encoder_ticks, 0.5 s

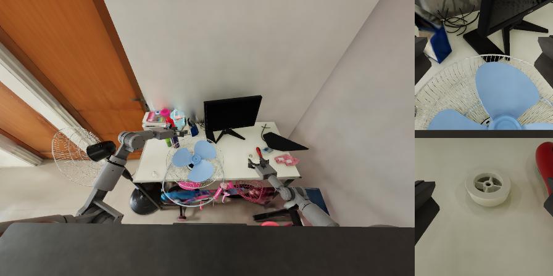R joints 98 -87 -90 -53 21 -4 -9, 650 -322 48, 87 16 -47, 18 -98 2, 74. L joints 65 101 -88 -89 -14 57 3, 715 178 282, 65 -53 -55, -51 -84 20, 74. Torso joints 90. Base. Camera 106 2 929, 64 2 -76, 1 -100 -1
3159,1059,1026,1449,2290,2003,1948,74,2789,3198,1048,1030,1892,2692,2087,74,90,0,0,2048

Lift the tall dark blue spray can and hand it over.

3159,1059,1026,1449,2290,2003,1948,74,2905,3179,981,1094,1875,2424,2244,74,90,0,0,2048
